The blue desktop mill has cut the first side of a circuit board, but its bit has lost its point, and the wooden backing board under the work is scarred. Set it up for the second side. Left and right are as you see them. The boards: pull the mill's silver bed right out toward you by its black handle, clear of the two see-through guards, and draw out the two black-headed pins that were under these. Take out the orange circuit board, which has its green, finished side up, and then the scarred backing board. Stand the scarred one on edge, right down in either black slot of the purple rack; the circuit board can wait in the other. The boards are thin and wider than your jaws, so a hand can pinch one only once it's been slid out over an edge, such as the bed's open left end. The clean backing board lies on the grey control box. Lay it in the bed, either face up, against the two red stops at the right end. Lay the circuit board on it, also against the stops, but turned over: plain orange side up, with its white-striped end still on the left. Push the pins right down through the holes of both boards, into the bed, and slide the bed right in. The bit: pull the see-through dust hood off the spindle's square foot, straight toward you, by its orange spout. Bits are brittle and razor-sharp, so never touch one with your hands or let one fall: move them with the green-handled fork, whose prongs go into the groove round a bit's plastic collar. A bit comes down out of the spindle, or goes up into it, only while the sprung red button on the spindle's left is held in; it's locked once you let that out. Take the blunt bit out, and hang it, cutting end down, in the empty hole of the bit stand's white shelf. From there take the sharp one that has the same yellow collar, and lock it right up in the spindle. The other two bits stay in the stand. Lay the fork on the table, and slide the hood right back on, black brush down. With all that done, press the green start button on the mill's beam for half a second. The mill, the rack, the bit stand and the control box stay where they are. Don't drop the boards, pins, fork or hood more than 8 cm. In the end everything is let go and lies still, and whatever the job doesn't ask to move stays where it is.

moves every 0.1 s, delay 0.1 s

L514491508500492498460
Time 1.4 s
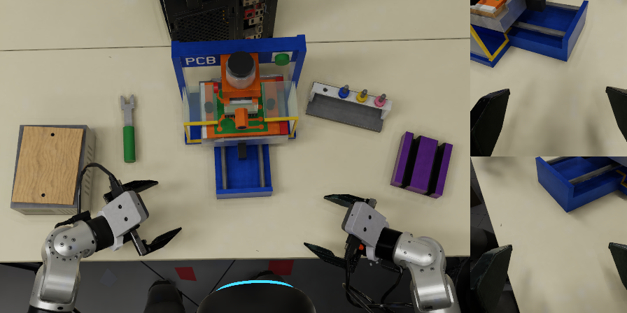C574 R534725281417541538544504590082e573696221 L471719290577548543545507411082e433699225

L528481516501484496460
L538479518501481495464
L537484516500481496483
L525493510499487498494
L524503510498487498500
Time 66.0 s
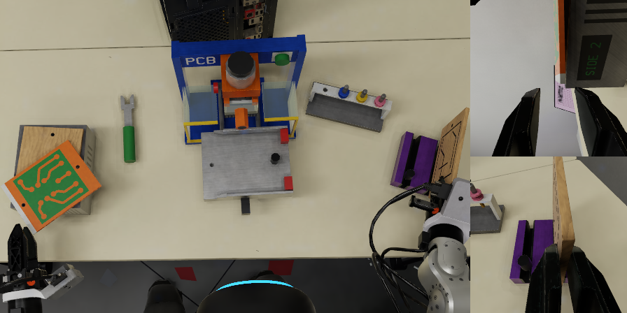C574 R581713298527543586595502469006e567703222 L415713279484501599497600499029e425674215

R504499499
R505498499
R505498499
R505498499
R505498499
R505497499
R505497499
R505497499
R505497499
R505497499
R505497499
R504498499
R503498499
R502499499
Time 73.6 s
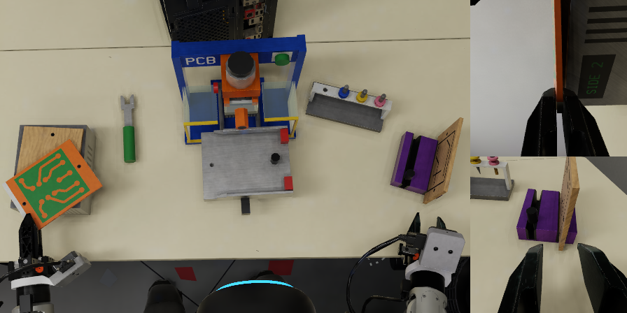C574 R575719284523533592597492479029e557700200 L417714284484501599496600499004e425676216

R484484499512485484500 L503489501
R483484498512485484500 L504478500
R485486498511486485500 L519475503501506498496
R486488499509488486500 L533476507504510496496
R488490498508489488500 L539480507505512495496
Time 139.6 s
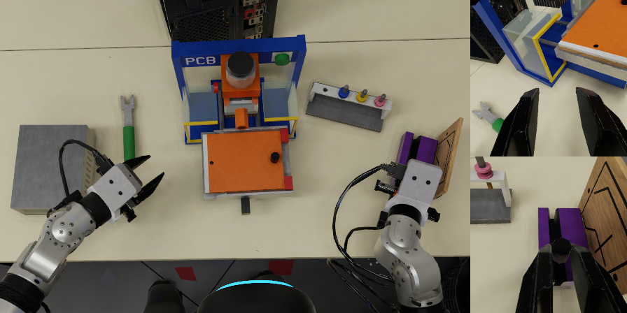C574 R571721305533547582594492466014e568703228 L467708304564541565561524424031e423675234

R468481498501481505490
R464485497501479505490
R463487496501478506490
R463487495502478506490
R463487494503478507490
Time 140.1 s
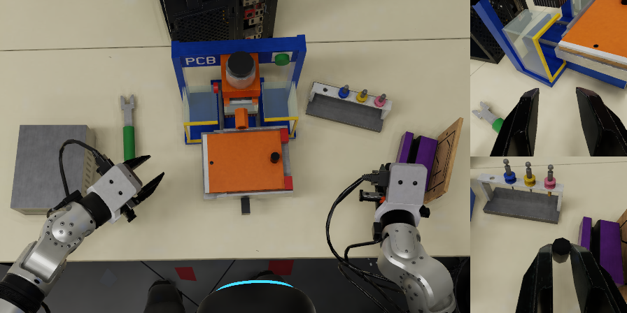C574 R558713302506547588600498494014e572699228 L467708304564541565561524424031e423675234

R463486494503478507490
R464485495502478506490
R465485496502478505490
R465486496502479505490
R463487497502479505490
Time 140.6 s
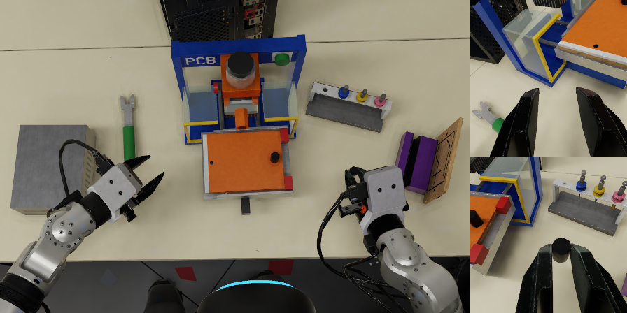C574 R542708299472544585596505528014e575695228 L467708304564541565561524424031e423675234

R460488498501478504490
R458492501500480503490
R458496502499483501490
R462499502499487500490
R463501504498490499490
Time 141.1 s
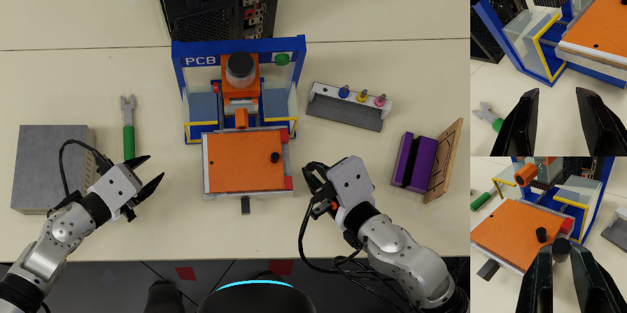C574 R525702298446540574582507557014e574694238 L467708304564541565561524424031e423675234

R463503507497492498490
R460503508497493497490
R474506505497496497490
R474506505497496496490e486497525
R470504508498495496490e481495529
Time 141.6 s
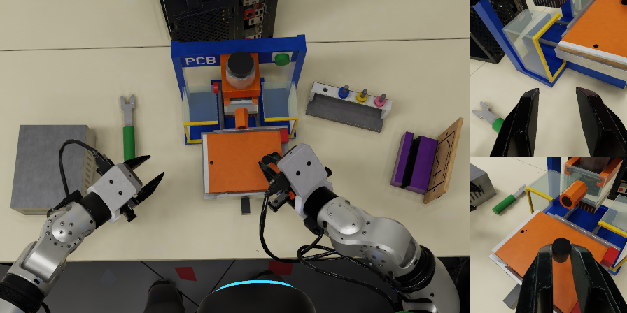C574 R510702301439542567575504566014e568695252 L467708304564541565561524424031e423675234

R461501510498494496490
R474504507498496497490
R479505506498497497490
R480504506499497497490
R478501507500497498490
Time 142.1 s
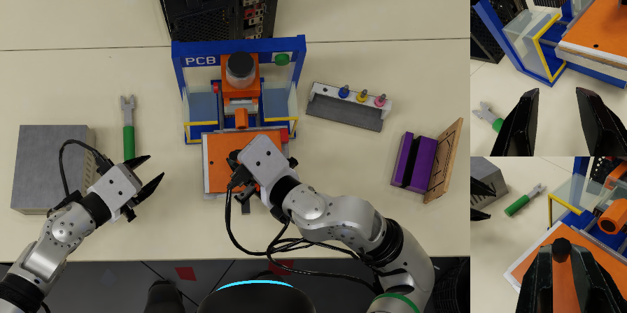C574 R497703303435546561569503572014e560694262 L467708304564541565561524424031e423675234

R482502507500498498490
R485501506500499498490
R491498505
R495500504
R497502503
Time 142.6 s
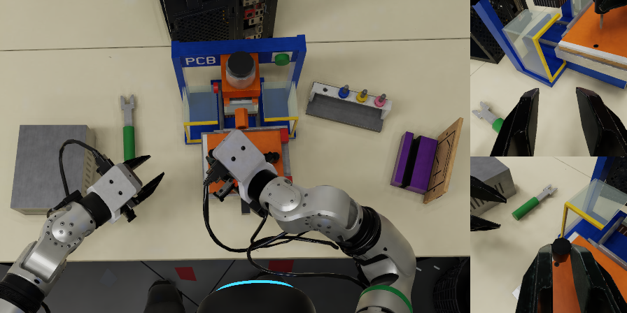C574 R491705304435549558567502574014e554693265 L467708304564541565561524424031e423675234

R496503503
R495504502
R495504502
R495503503
R496500503
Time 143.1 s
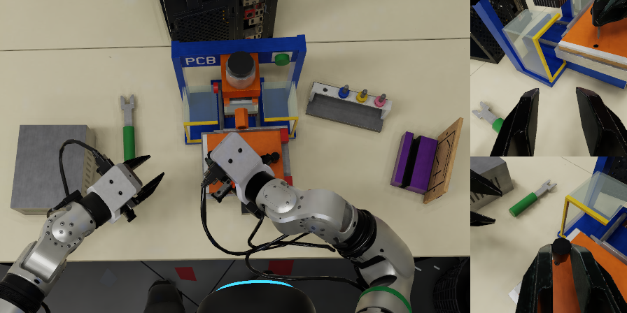C574 R490708304436549558567500574014e554694265 L467708304564541565561524424031e423675234

R497497503
R498496502
R498496502
R498496502
R498496502
R498496502
R498496502
R499496502
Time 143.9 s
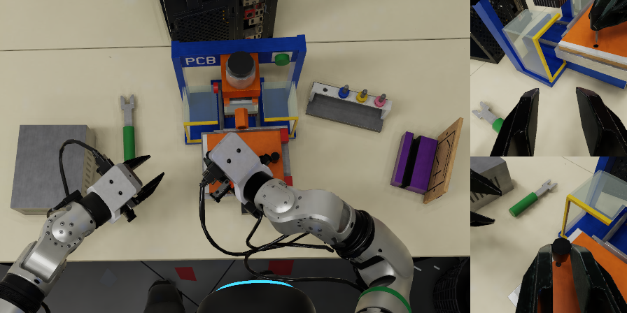C574 R489708304435549558568501574014e554695265 L467708304564541565561524424031e423675234

R499497501
R499497501
R499497501
R499497501
R499497501
R499497501
R499497501
R499497501
R499498501
R499498500
R500498500
R500498500
R499498500
R499498500
R500498500
R499498500
R500500500
R501501500500499501490
R502501500
R501502499
hold
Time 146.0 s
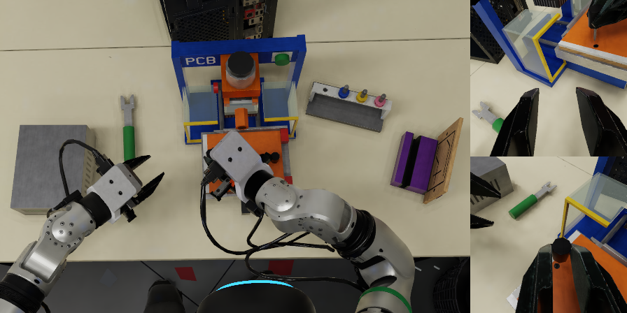C574 R490708305435548559567501574014e554695264 L467708304564541565561524424031e423675234

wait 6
R500503499
R500506499
R500505499
R500505500
R500506500
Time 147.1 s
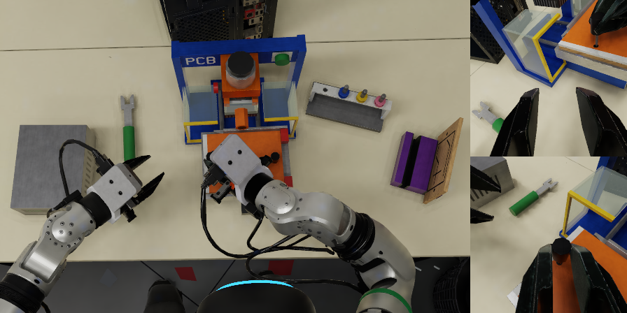C574 R489710304435548558567502574014e554696263 L467708304564541565561524424031e423675234

R501507500
R501507501
R501508501
R501508501
R501509500
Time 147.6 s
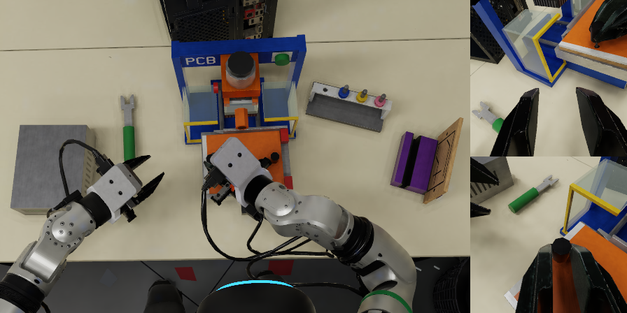C574 R489712304434548558567501574014e555697262 L467708304564541565561524424031e423675234

R501509501
R501508501
R500505501
R501502500
R501502500
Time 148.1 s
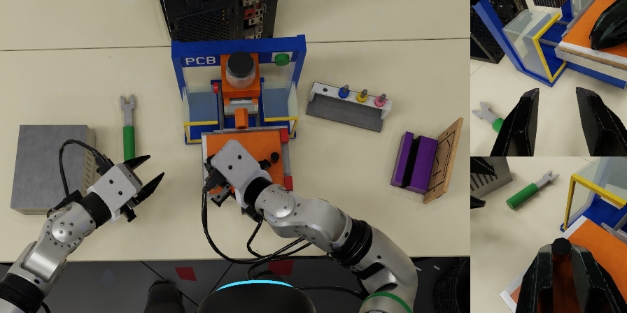C574 R489715304434548558567501574014e555698261 L467708304564541565561524424031e423676233

R501502500
R501502500
R501502500
R501502500
R501502500
R501502500
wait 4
R500500500
hold
hold
hold
R500500499500499500518 L498503503503492501500
R500500500500500500518 L496505507506485502500
R499499500500500500514 L497507507508482502500
R498496500 L496508508508481502500
R505486494 L496509507507481502500
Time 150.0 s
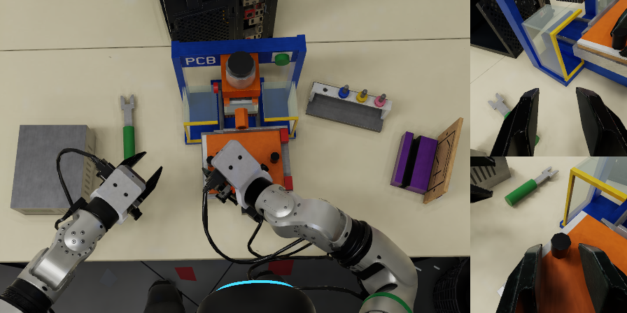C574 R490716304435549558567501574031e556698260 L465709306551536578573529439031e424678233

R512475488 L496509507507481503500
R518475478503499505469 L495510507506482502500
R521481472506499507469 L495509507505483502500
R518486476507499507483 L495508505503487501500
R516489478509498508500 L494509505501486500500
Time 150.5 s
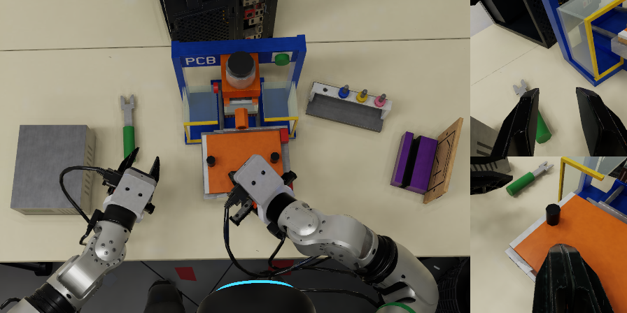C574 R499713297435548559568502573000e563697254 L462713310525529592587536465031e426688233

R519497479510499508500 L492512507499484498500
R515497485509500507500 L494510506499488499500
R511496492510499507500 L491513506495488497500
R512504494508498506500 L489515507493486494500
R510504496507499504500 L492512506494489495500
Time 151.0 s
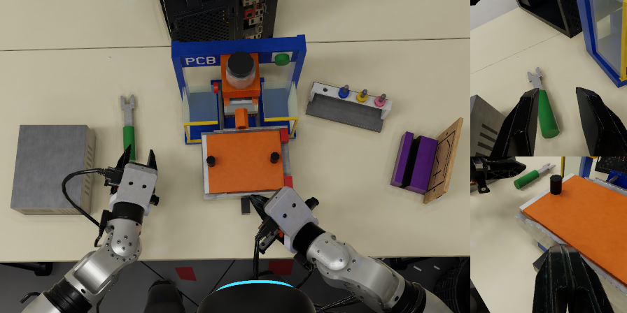C574 R506715289432539562568503573000e572697238 L459716312508529596592534482031e430694235

R508503498506499503500 L491510505495491495500
R507505496505499503500 L492509505495492495500
R508509494504499503500 L493509506495492494500
R506505495504499503500 L494507505496493495500
R502500497503499502500 L495507504496494495500
